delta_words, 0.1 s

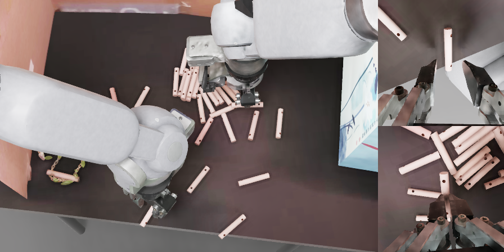R 111 961 395, 11 99 0, -2 0 100, 8. L -72 973 195, -7 99 -10, 82 0 -57, 31. Camera 1014, 0 94 34, 100 0 0

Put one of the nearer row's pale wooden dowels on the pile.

R left 7 down 7 away 14 ccw 3 close 8 L right 2 down 6 away 2 ccw 2 close 1
